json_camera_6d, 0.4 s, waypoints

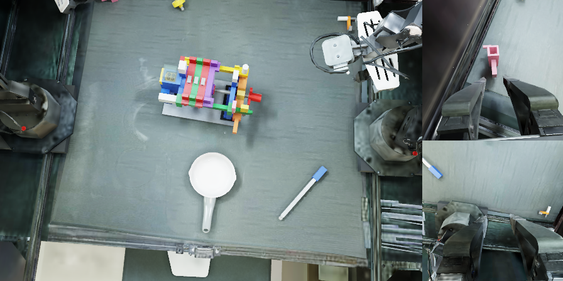R 301 -151 823, -12 17 98, -17 -97 15, 32. L -333 -413 1098, 67 -8 73, 33 92 -21, 24. Camera 1031, 0 -23 -97
{"right": {"position": [0.301, -0.151, 0.823], "rotation": [-0.978, 0.153, -0.143, -0.175, -0.973, 0.149], "gripper": 0.032}, "left": {"position": [-0.333, -0.413, 1.098], "rotation": [0.660, -0.382, -0.647, 0.331, 0.921, -0.206], "gripper": 0.024}}

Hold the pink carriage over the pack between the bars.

{"right": {"position": [0.302, -0.150, 0.823], "rotation": [-0.979, 0.149, -0.136, -0.169, -0.974, 0.152], "gripper": 0.032}, "left": {"position": [-0.321, -0.413, 1.117], "rotation": [0.660, -0.392, -0.641, 0.333, 0.917, -0.218], "gripper": 0.023}}
